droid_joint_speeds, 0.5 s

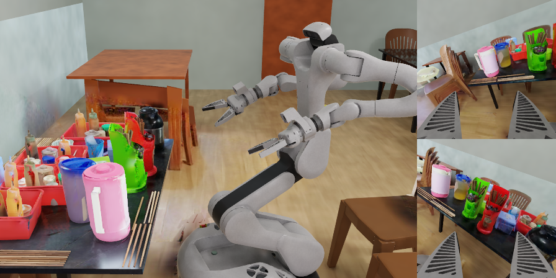R joints -156 6 6 -168 -21 -23 18, 107 -257 243, 93 1 -37, 13 -94 32, 119. L joints 167 46 -23 -166 -26 19 35, 115 249 252, 94 -2 -34, -12 -95 -27, 119. Base. Camera 813 1643 871, -32 -88 -34, -94 34 0

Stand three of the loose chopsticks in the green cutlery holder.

[0.00, 0.00, 0.00, 0.00, 0.00, 0.00, 0.00, 0.01, 0.00, 0.00, 0.00, 0.00, 0.00, 0.00, 0.00, 0.01, 0.050, 0.000, -0.016]
